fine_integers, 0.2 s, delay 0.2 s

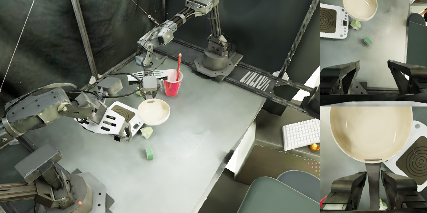R 56 13 121, -13 11 -99, 66 75 0, 26. L -60 280 241, -15 -48 -86, -96 -13 24, 54. Camera -383 514 751, 42 -55 -72, -79 -61 0
5647,1303,12100,-10576,-27869,-936,2572,-6000,28049,24127,20346,-16803,2687,5440

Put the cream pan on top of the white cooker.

10784,3487,12227,-11432,-27578,-888,0,-5994,28050,24102,20361,-16814,2664,5440
